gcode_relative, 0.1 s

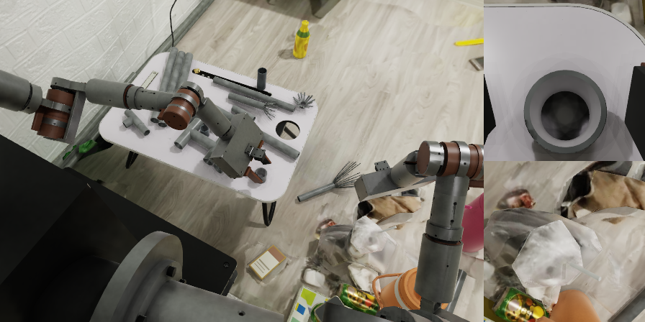R 463 -444 345, 29 2 -96, 63 -76 18, 72. L 403 -155 285, 6 -63 -77, -100 -9 0, 53. Camera -10 -325 1080, 45 25 -86, 48 -88 0

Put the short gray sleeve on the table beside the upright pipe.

T2 G91 G1 X-1.0 Y-0.5 Z-1.6 A0.0 B0.3 C0.1 S50.3
